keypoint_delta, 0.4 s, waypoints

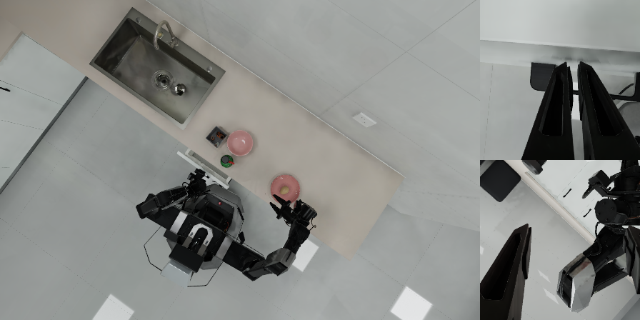R 167 1260 -122, -63 49 61, -19 66 -73, 49. L -245 1545 21, 19 75 63, 86 18 -48, 4. Camera 1478, 0 100 6, 100 0 0

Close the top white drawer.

R500500500501497503499503497 L519518539535454529541462523
